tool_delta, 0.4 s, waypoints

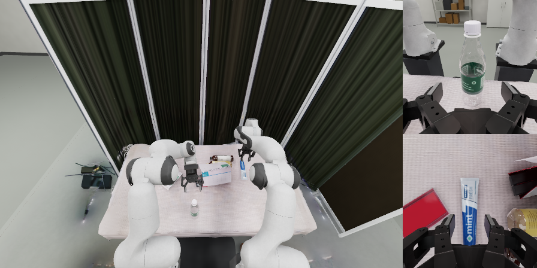R 361 1042 749, -2 93 -37, -100 -1 3, 44. L -32 1005 469, 13 37 -92, -99 0 -14, 85. Camera 1163, 1 72 70, 100 -2 0

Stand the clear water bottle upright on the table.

done
